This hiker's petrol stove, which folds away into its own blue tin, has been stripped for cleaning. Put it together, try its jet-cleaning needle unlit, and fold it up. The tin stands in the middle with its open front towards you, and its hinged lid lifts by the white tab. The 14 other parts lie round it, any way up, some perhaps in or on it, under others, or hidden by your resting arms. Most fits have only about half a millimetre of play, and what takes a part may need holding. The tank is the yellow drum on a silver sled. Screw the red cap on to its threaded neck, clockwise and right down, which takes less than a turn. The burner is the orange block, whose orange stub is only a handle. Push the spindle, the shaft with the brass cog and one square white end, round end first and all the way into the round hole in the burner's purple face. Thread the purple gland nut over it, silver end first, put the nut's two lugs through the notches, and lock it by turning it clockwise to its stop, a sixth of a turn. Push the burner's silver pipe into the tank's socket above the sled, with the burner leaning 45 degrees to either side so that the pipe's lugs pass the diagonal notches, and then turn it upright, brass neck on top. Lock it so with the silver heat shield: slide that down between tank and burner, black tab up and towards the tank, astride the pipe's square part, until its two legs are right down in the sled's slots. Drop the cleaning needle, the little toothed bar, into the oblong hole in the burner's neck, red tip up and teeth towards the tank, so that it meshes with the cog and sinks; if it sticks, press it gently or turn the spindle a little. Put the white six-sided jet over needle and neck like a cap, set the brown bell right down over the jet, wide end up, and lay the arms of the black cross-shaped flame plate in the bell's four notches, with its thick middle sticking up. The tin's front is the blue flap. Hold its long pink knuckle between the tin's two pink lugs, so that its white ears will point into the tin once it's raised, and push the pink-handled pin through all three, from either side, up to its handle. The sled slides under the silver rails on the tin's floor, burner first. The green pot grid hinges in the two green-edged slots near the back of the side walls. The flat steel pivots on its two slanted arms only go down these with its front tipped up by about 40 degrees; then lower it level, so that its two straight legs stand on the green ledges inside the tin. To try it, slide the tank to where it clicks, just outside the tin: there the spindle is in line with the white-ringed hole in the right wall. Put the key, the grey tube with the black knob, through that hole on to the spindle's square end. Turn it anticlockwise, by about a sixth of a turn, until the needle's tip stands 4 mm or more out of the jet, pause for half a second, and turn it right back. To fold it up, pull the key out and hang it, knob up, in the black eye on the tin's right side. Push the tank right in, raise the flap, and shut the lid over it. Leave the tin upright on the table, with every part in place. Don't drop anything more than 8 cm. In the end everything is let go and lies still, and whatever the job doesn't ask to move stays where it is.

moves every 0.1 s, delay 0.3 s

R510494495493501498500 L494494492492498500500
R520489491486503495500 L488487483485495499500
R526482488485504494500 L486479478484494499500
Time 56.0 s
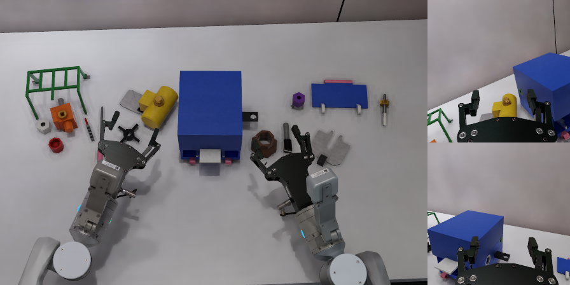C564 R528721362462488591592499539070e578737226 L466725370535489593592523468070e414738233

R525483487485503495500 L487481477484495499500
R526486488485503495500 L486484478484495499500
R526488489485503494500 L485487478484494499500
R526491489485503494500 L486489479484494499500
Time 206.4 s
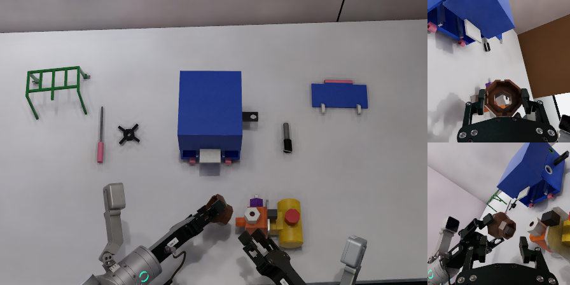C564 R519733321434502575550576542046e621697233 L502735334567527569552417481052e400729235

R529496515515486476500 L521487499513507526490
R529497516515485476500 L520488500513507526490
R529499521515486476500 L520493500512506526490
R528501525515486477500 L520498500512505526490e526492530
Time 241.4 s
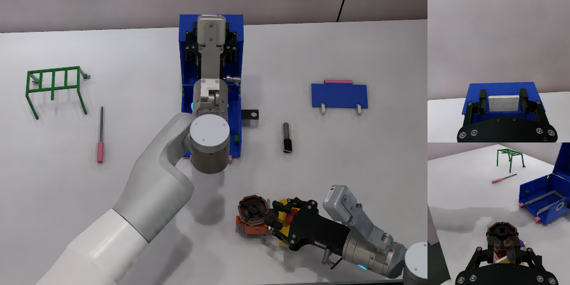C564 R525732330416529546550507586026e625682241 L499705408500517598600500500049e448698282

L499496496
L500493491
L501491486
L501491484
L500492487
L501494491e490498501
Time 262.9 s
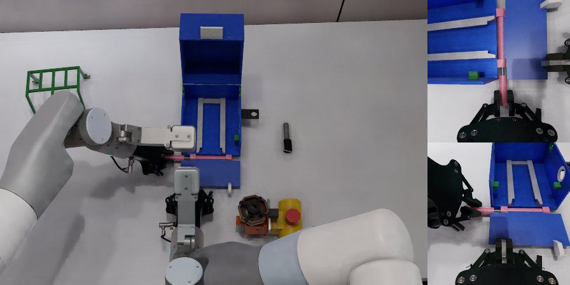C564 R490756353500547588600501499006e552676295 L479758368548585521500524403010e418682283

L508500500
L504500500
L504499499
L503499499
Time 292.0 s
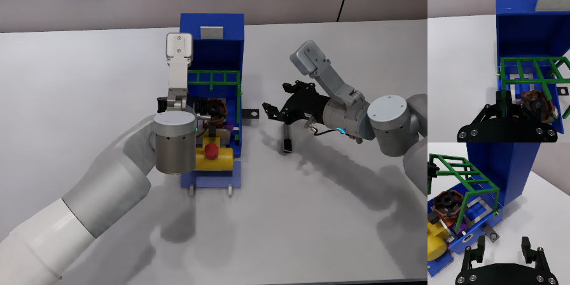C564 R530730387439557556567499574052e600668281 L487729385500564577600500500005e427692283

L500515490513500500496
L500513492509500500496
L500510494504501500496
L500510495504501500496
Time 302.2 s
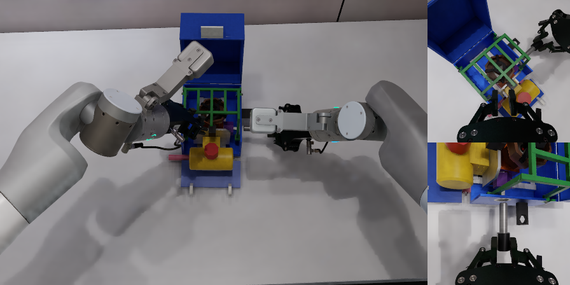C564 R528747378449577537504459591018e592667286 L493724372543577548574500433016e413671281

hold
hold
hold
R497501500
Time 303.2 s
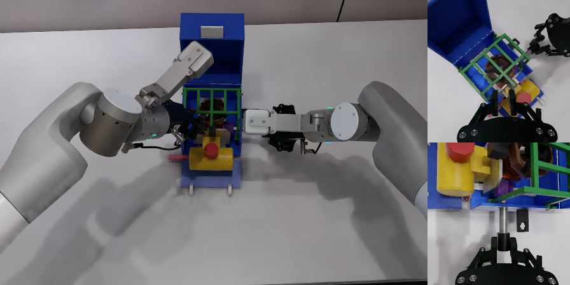C564 R525747378448577537503458591018e591668287 L493724372543577548574500433016e413671281

hold
hold
hold
R500500500507500500490
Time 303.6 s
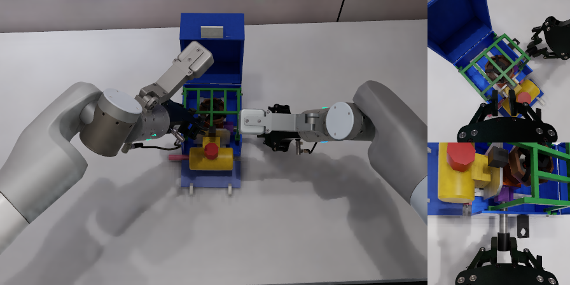C564 R524747378448577537503459591018e590668287 L493724372543577548574500433016e413671281

R500500500515500500490
R501501497517500500490
R501501497517500500490
R501501497517500499490
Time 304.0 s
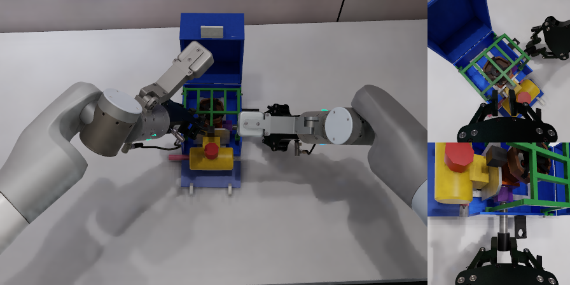C564 R523747379448573545504449586018e593668286 L493724372543577548574500433016e413671281

R501501497517500499490
R501501497517500499490
R501502497517500499490
R501502497517500499490
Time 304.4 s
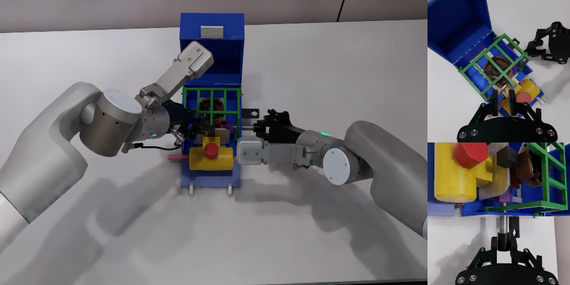C564 R523747379449559562503429570018e598670282 L493724372543577548574500433016e413671281

R501502497517501499490
R501502498517501499490
R500503498517500499490
R500503498517499499490
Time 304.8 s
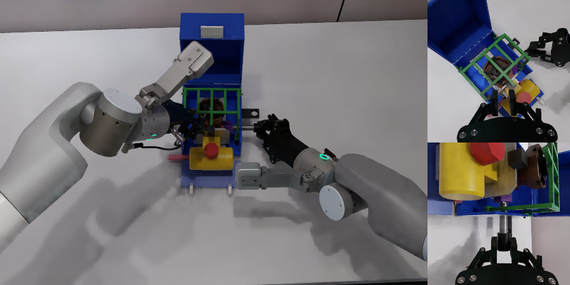C564 R523746378450541576503413549018e600673280 L493724372543577548574500433016e413671281

R499503498517500498490
R499503498517500498490
R498503498517499498490
R499503498517499498490
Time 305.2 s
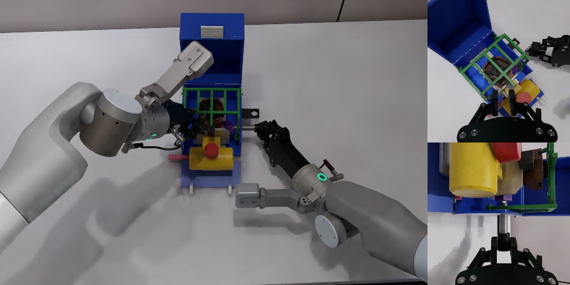C564 R524746378451522584501403525018e598680281 L493724372543577548574500433016e413671281

R499503498517500498490
R499503498510500499490
R499503498
R499501500
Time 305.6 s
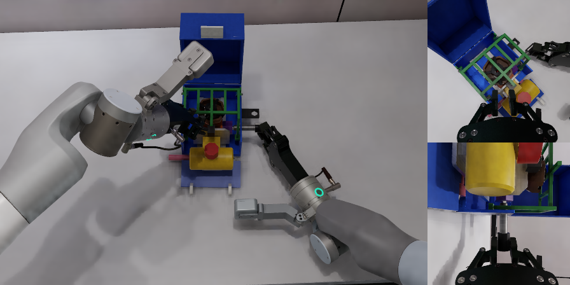C564 R524746378451501587499400500018e595686282 L493724372543577548574500433016e413671281

hold
hold
hold
hold
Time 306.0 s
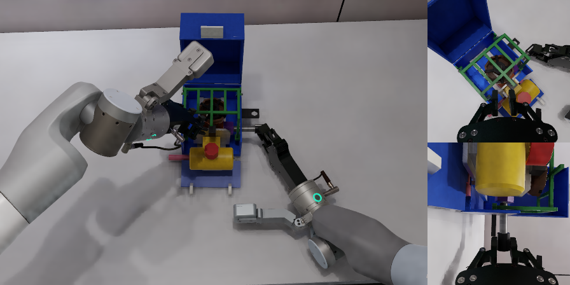C564 R524747378451499587499400498018e593689282 L493724372543577548574500433016e413671281

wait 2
L495502498503500497500
L490505496506500495500
L481518494508500492484
L480526492509500490484
L478538490508500491492
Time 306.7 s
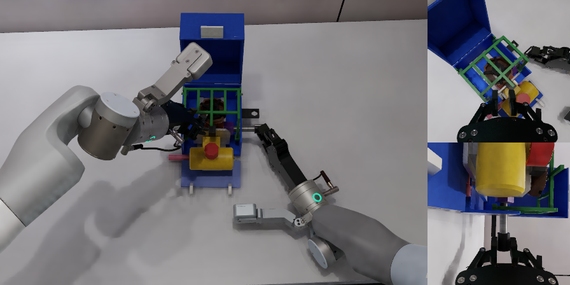C564 R524747378451499587499400498018e593689282 L492724372546573551574500433016e408673279

L480543489508500492500
L483545490507500493500
L484545491505500494500
L488538493503500495500
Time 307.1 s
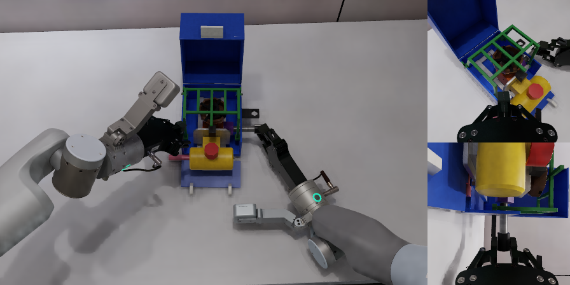C564 R523747378451499587499400498018e593689282 L484737370556555562574501433000e397684271

L489532495502499497500
L493522497
L495516497501500499500e499512495
L497507499e499509496
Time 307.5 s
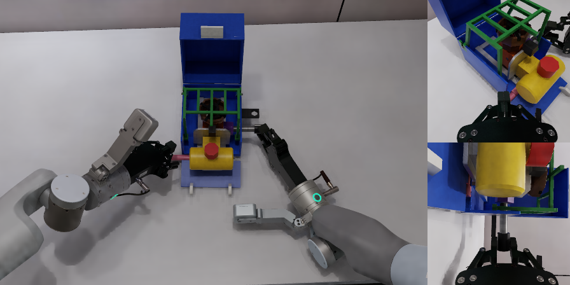C564 R523747378450499587499400498018e593689282 L481748368559548565574500432000e394690267

L497504500
L498501501
L498501501
hold
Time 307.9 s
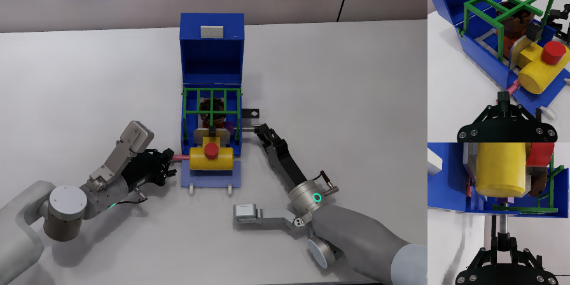C564 R523747378450499587499400498018e593689282 L480752367560547565573500432000e393694266

hold
R500500500492500501490
R500500501484500501490
R500499501481500501490
R501499500482500501490
R501499499482500502490
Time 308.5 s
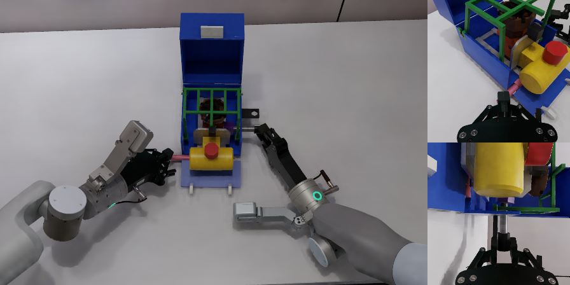C564 R523747378451508587500400509018e595686282 L480752367560547565574500432000e393694265

R501499499482500502490
R501498500482499501490
R501498500481499501490
R501498500481500501490
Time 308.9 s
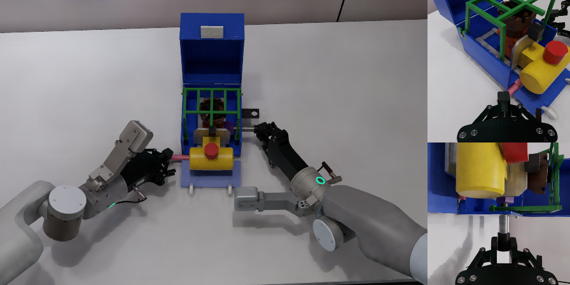C564 R523747378450532580502407538018e599676281 L480752367560547565574500432000e393694265

R500498500482500501490
R500498501482500501490
R500498501482499501490
R500498502482499501490
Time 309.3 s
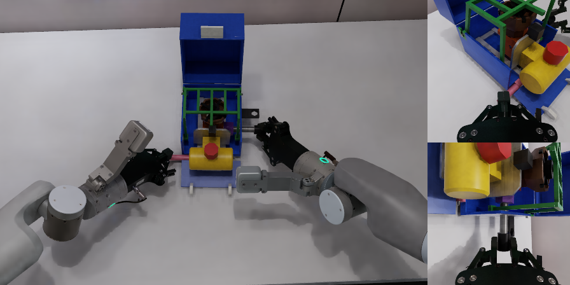C564 R523748378449549570503419559018e599671281 L480752367560547565574500432000e393694265

R501498502482500500490
R500498502482500500490
R500498502482499500490
R500498502483499500490
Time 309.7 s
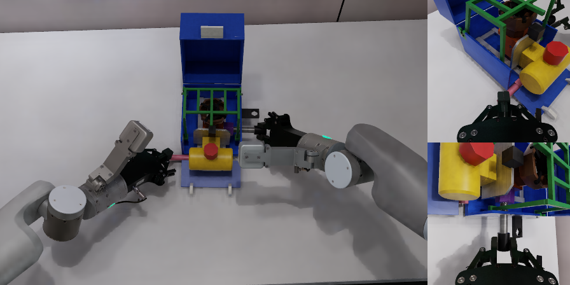C564 R523748378448566554503438579018e596668284 L480752367560547565574500432000e393694265

R500498502483500500490
R499499502482500500490
R499499503482500501490
R499499503494500501490
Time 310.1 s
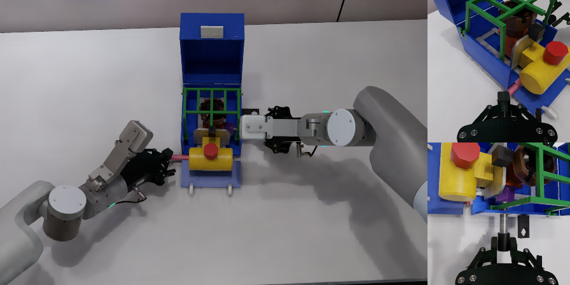C564 R524748378447578534502461592018e588667288 L480752367560547565574500432000e393694265

R500500503506501500490
R507500499506500500490
R513499499
R513499501501501500490
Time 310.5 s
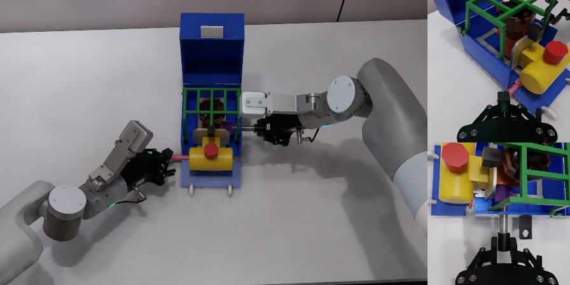C564 R523748378447580526502470595018e582668291 L480752367560547565574500432000e393694265

R508499501
R506499501
R507499501
R509499501
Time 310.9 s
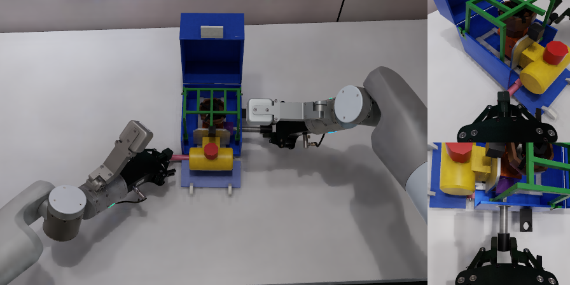C564 R527748378447580528502468595018e586668289 L480752367560547565574500432000e393694265

R511499501
R509499501
R506499501
R503499501
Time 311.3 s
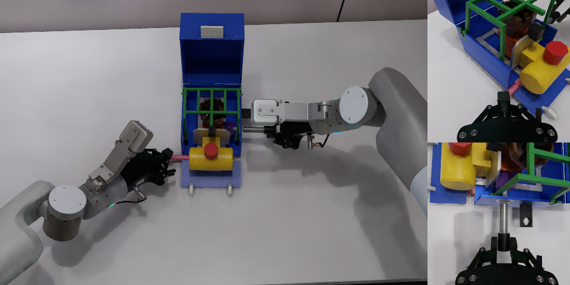C564 R529748378447580528502468595018e587668289 L480752367560547565574500432000e393694265

R502499501
R502499501
R502499501
hold
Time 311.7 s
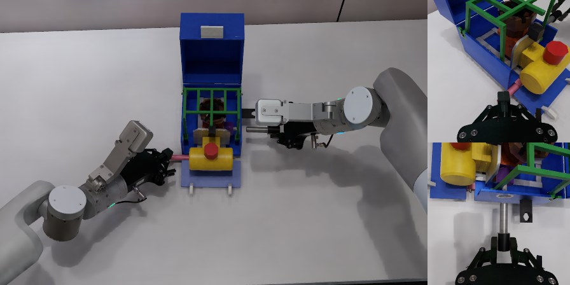C564 R530748378447580528502468595018e587668288 L480752367560547565574500432000e393694265

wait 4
R500494495
R500489489
R500478480502499499490
R501470473503497498490
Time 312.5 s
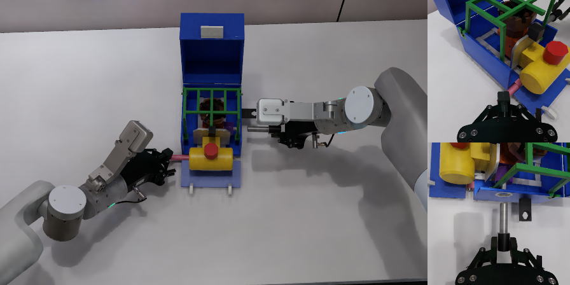C564 R531747377447580528502468595018e589666287 L480752367560547565574500432000e393694265

R499469477507493495490
R498474485512490492490
R496482493515486489490
R496487499516484488490
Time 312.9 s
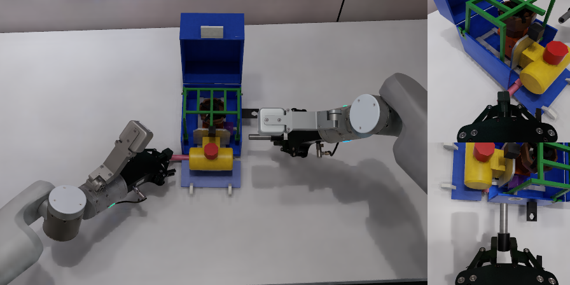C564 R531737368450581531494462592018e597658282 L480752367560547565574500432000e393694265

R495491502514486489490 L503495494499499500500
R494494501511489491490 L506491487
R494496501509490493490 L514482479500498500500
R495496501509491493490 L518478474500497501500
